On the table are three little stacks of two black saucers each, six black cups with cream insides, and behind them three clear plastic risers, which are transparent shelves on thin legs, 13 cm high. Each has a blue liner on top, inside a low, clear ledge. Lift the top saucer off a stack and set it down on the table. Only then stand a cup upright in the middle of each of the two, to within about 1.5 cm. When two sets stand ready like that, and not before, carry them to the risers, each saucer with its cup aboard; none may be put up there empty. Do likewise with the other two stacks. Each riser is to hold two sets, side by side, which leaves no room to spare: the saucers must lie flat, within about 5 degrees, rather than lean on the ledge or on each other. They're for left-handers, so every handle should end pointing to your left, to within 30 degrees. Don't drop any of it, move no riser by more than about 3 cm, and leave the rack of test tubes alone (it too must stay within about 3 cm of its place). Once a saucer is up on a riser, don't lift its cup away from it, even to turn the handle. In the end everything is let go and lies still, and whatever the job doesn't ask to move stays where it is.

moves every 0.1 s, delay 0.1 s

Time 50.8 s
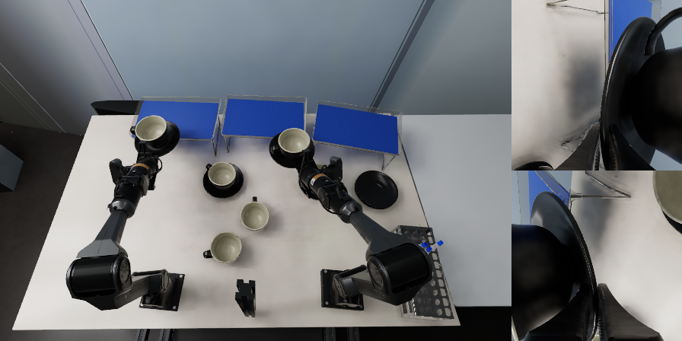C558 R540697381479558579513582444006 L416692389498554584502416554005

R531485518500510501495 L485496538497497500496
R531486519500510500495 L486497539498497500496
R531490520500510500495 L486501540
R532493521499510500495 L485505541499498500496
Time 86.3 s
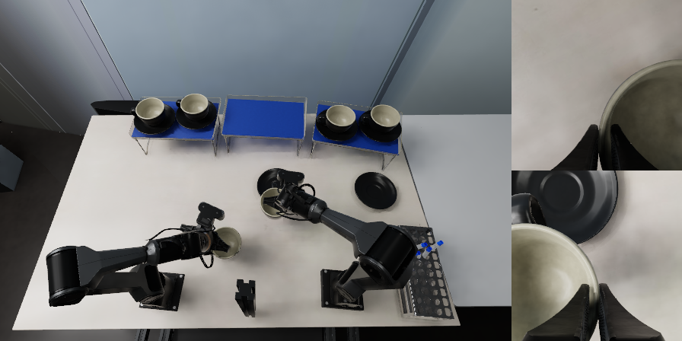C558 R532712349506594532599498486007 L467721327514594530590501456008

R537497511501491501494 L527497529500513499493
R537498512501491501494 L529497531500513499493
R535499512501491501494 L530497531500512499493
R534500512501491501494 L531497532500512499493
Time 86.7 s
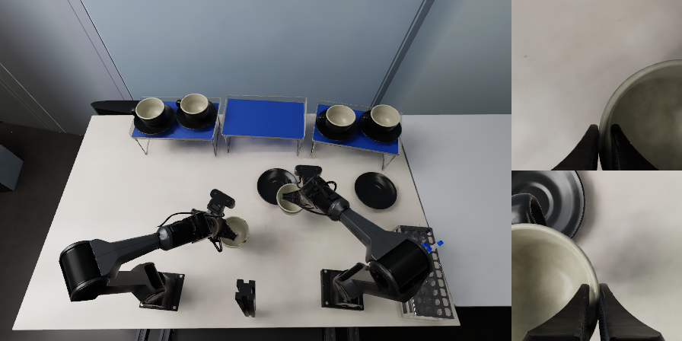C558 R546710353504595532600498493007 L475719337518594528583501445008

R533500512501491501494 L531498533500512500493
R532500512501492501494 L530498532501511499493
R532500512502492500494 L530498532501511499493
R533500512502492500494 L530499533501511499493
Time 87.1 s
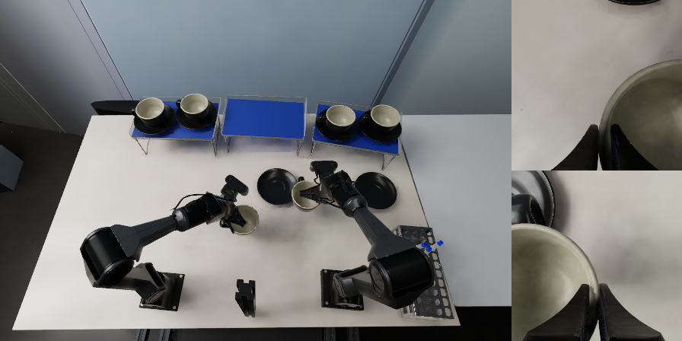C558 R558710356501595531600499501007 L484718348521594526576501435008

R532501513502492501494 L530499533501511499493
R533501514502492501494 L529499532500511499493
R534502516502492501494 L528500531499511500493
R534502517502492500494 L528500530499511500493
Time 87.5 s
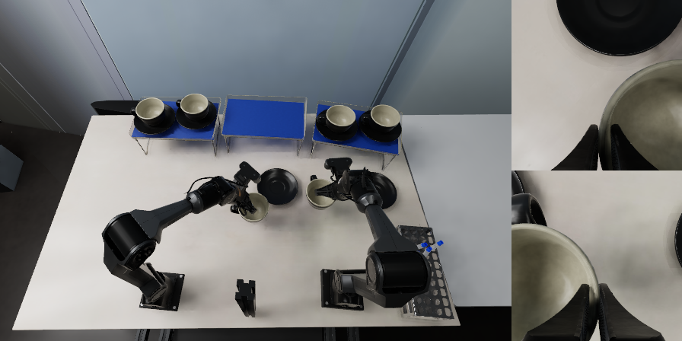C558 R570710359498595531600499509007 L494717360525594524567501425008

R536502517502493500494 L528501530499511500493
R538503518502493500494 L528502530500511500493
R538504517502493500494 L528502529499511500493
R538505516502492501494 L528503528499511500493
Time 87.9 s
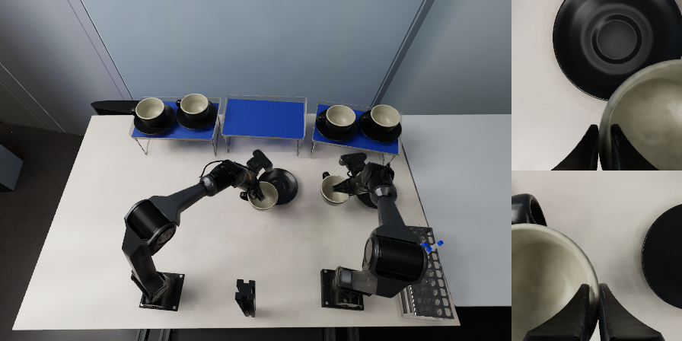C558 R583710364496595532599499517007 L503717371528594520557501418008

R539506515501492501494 L529504528499511500493
R538506515501492501494 L528505528499511500493
R538508514500493501494 L526507525499511500493
R538509513500493501494 L524510523499511500493
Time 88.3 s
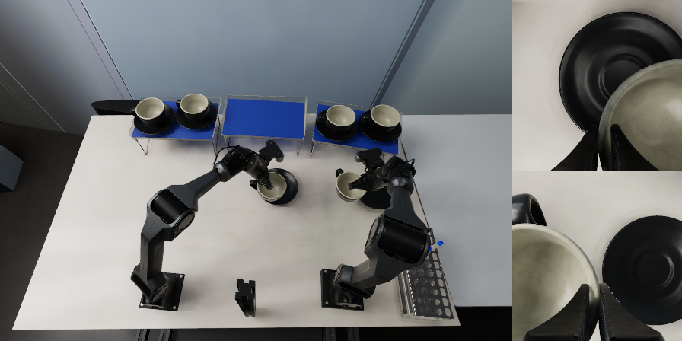C558 R597711369493594532597499525007 L512719382530594517546501411008

R537510513500493501494 L522511520499511500493
R537511513500493501494 L518512514499510500493
R537513513500493502494 L513513509499509500493
R535514512500493502494 L511513506499507499493
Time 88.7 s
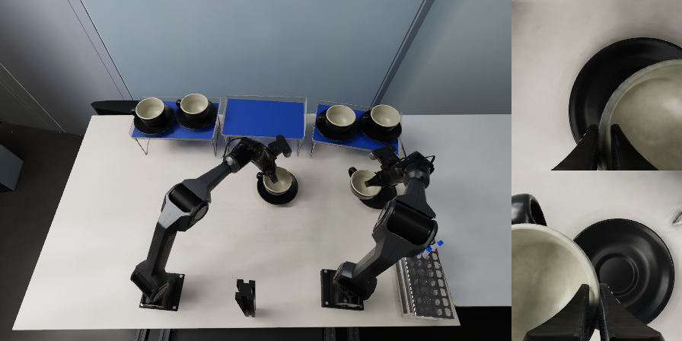C558 R611714373491594532595498532007 L518723389531594513535502406008

R533518511500492502494 L508512503499505499493
R532521511500492502494 L505510500498503499493
R523519509500493502494 L503507499
R515520507500494502494 L503504499
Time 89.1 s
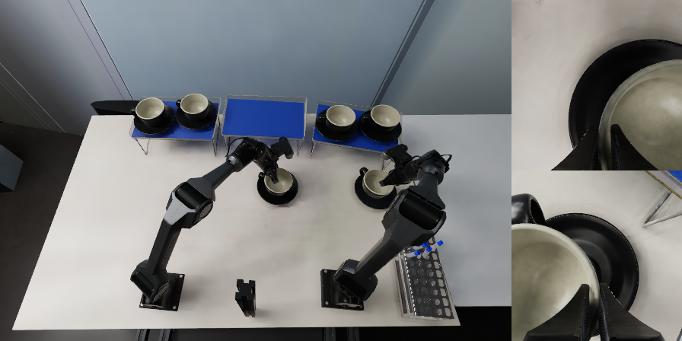C558 R623719377489594531591498540007 L519727390531594511530501405008

R510522507500494503494 L503503499
R505521506500495503494 L502503498
R501519504500497503494 L502503498
R498514502 L502503498
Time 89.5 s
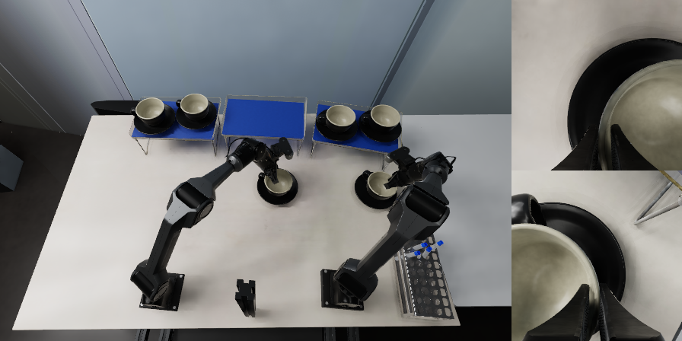C558 R626725378486595529589499546007 L519727390531594511530501405008

R497510503 L502503498
R497507502 L501503498499500499521
R497507502 L501503498499500499521
R497507501 L501500498499500499515
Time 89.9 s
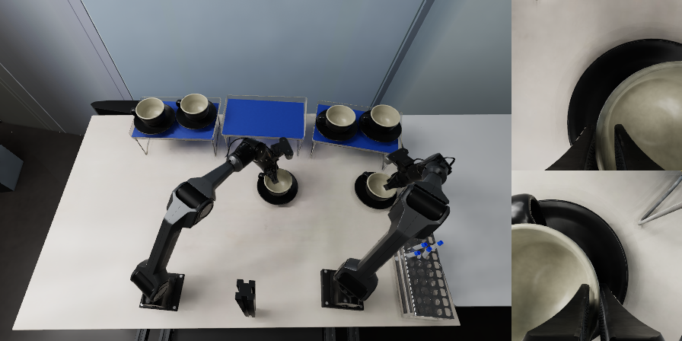C558 R626726378485594529588499547007 L520727390532594511530501405026

R497507501 L500498498
R497507501500501502522 L499490497500500501500
R496507500500501502522 L498481496501501501500
R497502500500501501516 L493474489504504501495
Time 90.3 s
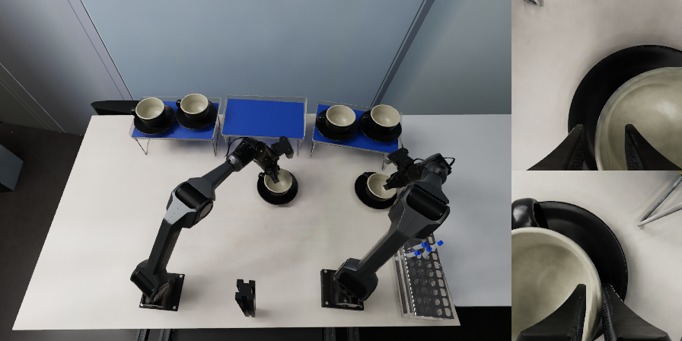C558 R626726379485594531589499546026 L520724390534593511530501405027

R498500499 L489473483507507502495
R497490497499500499500 L482484472510510503500
R497480496500499498500 L481496465512513504500
R497481496 L486504470510512504500
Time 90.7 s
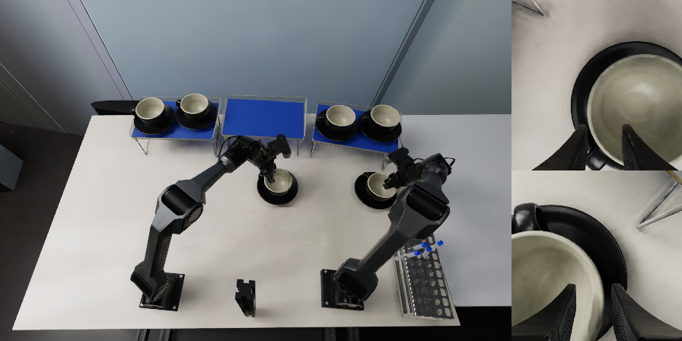C558 R626724379486594532589498545028 L515715383535592517523510403023

R491482490501498494494 L486510471510513505500
R486482484501498489494 L484513469511514505500
R486485485501497489500 L485513472510512505500
R483493481502496487500 L488514475510512505500
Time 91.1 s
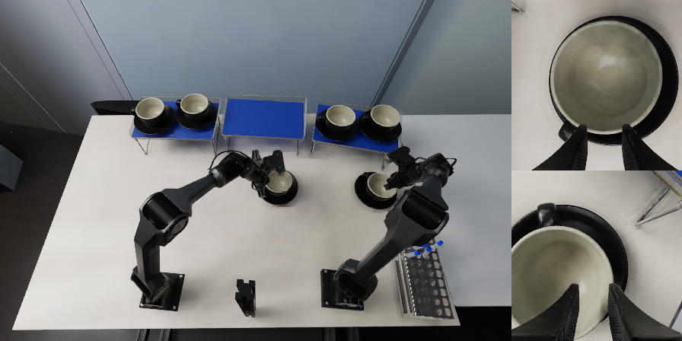C558 R623717374493594534588490546023 L510717373534591522509520403023

R478499475502495485500 L489515477511513504500
R478503474501495485500 L489514479510513504500
R477507474501493484500 L492513482511513504500
R477510473502491483500 L494512485512513503500
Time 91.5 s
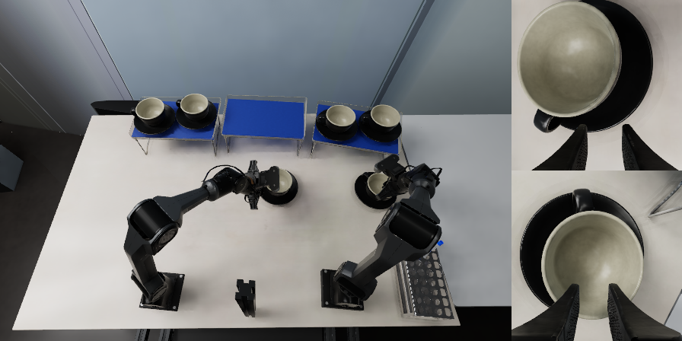C558 R616717365505593537584476549023 L507721367535590528497531405023

R478511474502491484500 L495510488512512503500
R479513476503489482500 L496510490514513503500
R480514477504488480500 L497510490515514503500
R484513483505486479500 L497511490517516503500
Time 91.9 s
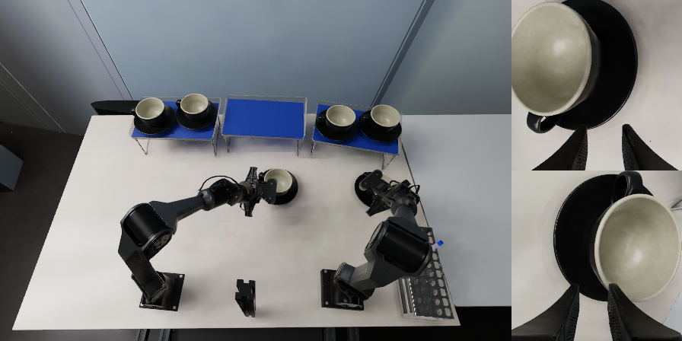C558 R608721356518589541574460555023 L505723364537585536486544411023

R488511488507485479500 L498511491518517503500
R492508494508485479500 L499511492518517503500
R494507497508485480500 L499511492518516503500
R495507499508486482500 L500511492518515503500
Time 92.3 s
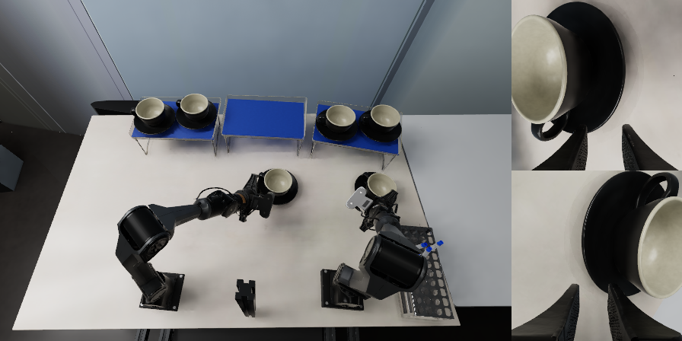C558 R605726351530581551555442560023 L504725362542578546469560426023

R494508500508486484500 L501512493518515503500
R494510502506488487500 L502513495516514503500
R494512504505489490500 L504515496514513504500
R497511507503492493500 L505517497509510504500
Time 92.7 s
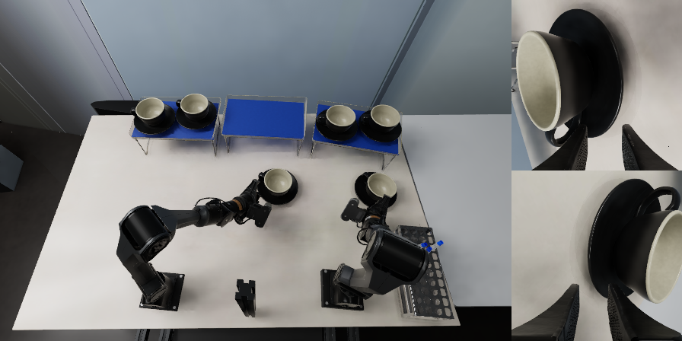C558 R605728350535571561538430560023 L505727363548569554460572443023

R498509508502494496500 L505517497505507504500
R498508507501495498500 L504517497501504503500
R498508506500496499500 L504516497500503503500
R499508506 L505515498500503502500
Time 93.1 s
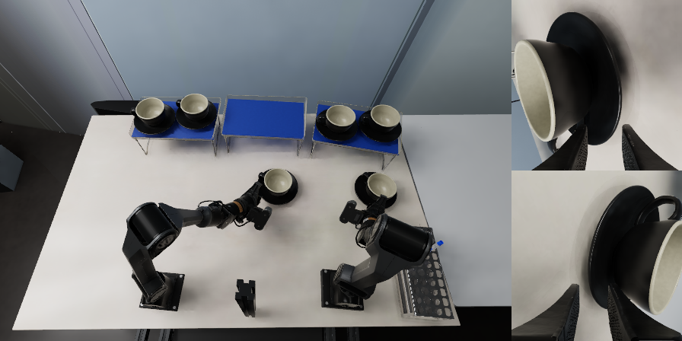C558 R605731353535569564533427560023 L505729363548567556457574448023

R500508506 L506513499500503502500
R500506506 L505511499499503502500
R499503505 L503510498
R499501504 L502509497
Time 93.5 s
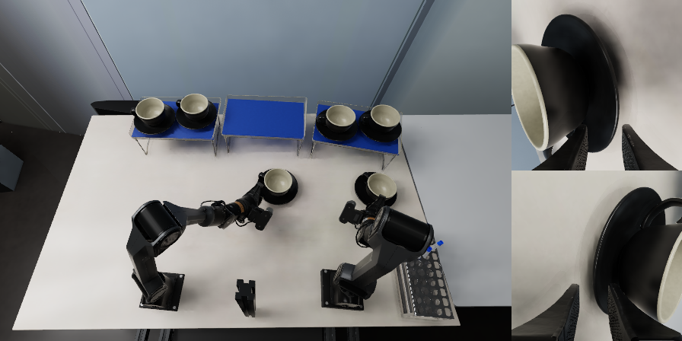C558 R605733353534569564533428561023 L507731364549567556456574450023

R498501503 L500509497
R498501503 L500509497
R498501503 L500509497
R498501503 L499508497
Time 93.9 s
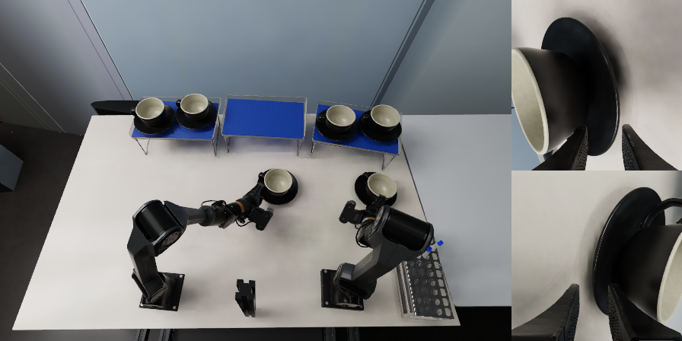C558 R605733354534569564532428561023 L507732364549568555455574449023

R498501502 L499505498
R499500502 L499503498
L499502499
L499502499
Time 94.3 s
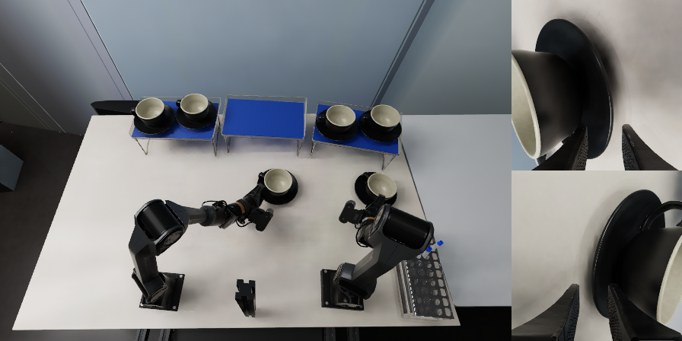C558 R605733354534569564531427561023 L507732364549568554455573449023

hold
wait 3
R502504505 L504505502
R505508510 L508509504
R507510512 L511510508
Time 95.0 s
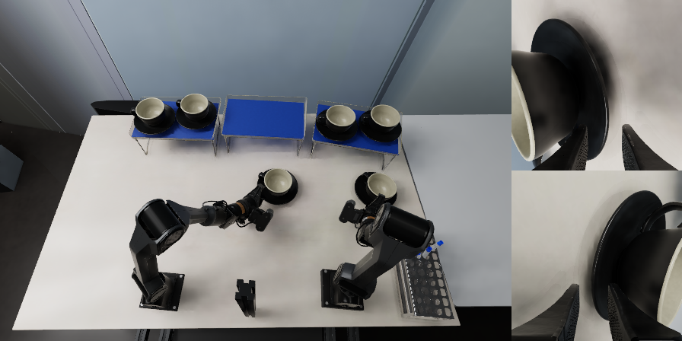C558 R605734355533569564532428562023 L507735364548570553453572448023

R508509513 L513508510
R507508511 L513504510502500498500
R506506510 L512502509503500498500
R505503507 L509499507503500498500
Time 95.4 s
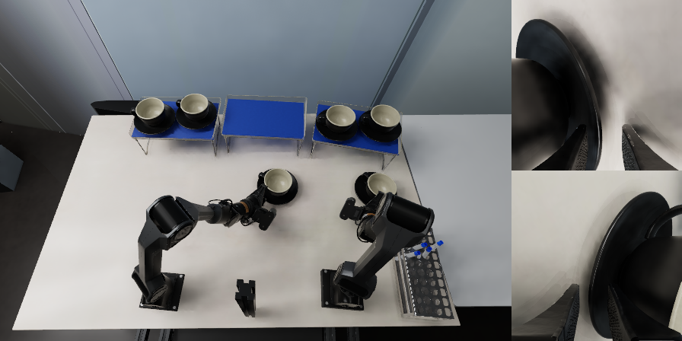C558 R607738359533569564531428562023 L510739366548570553453571448023

R504502505 L508497506502500498500
R502501502501501499478 L506496504502500498477
R502500501501501500478 L505496503502500498477
R501499500501501500491 L504497502501500499491
